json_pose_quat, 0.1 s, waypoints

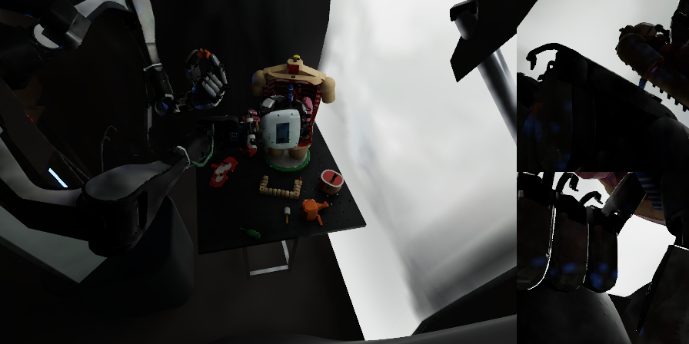R 552 -21 236, 47 73 49, -85 53 2, 14, tips 52 98 72, 53 59 76, 28 80 14, 41 79 -2, 54 79 -14. L 363 159 293, 37 42 83, 80 -60 -5, 31, tips 39 -102 74, 39 -44 76, 23 -73 15, 37 -72 0, 52 -72 -12. Camera 352 -564 630, 14 64 -76, 97 -23 -2
{"right": {"position": [0.552, -0.021, 0.236], "rotation": [0.754, -0.236, 0.444, 0.424], "gripper": 0.014, "thumb": [0.052, 0.098, 0.072], "index": [0.053, 0.059, 0.076], "middle": [0.028, 0.080, 0.014], "ring": [0.041, 0.079, -0.002], "little": [0.054, 0.079, -0.014]}, "left": {"position": [0.363, 0.159, 0.293], "rotation": [0.434, -0.269, -0.107, -0.853], "gripper": 0.031, "thumb": [0.039, -0.102, 0.074], "index": [0.039, -0.044, 0.076], "middle": [0.023, -0.073, 0.015], "ring": [0.037, -0.072, 0.000], "little": [0.052, -0.072, -0.012]}}

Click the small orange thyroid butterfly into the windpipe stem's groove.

{"right": {"position": [0.556, -0.014, 0.236], "rotation": [0.755, -0.233, 0.448, 0.418], "gripper": 0.000}, "left": {"position": [0.364, 0.159, 0.293], "rotation": [0.435, -0.273, -0.110, -0.851], "gripper": 0.015, "little": [0.053, -0.072, -0.012]}}
